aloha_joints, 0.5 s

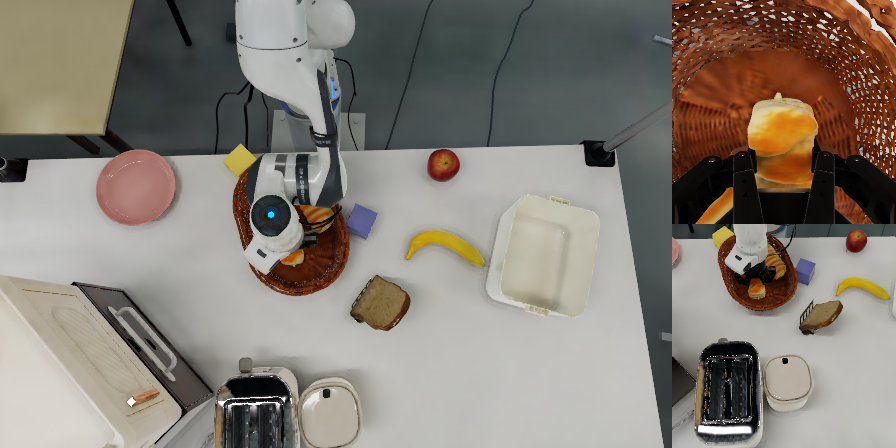R joints 0 -1 0 -140 -1 140 -8, 481 -5 22, 0 0 -100, 14 -99 0, 48. Camera 658 117 1150, -21 -1 -98, -4 100 0
[-0.004, -0.019, -0.006, -2.437, -0.016, 2.437, -0.133, 0.54]

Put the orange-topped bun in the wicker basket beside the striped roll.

[-0.003, -0.019, -0.006, -2.437, -0.016, 2.438, -0.132, 0.83]
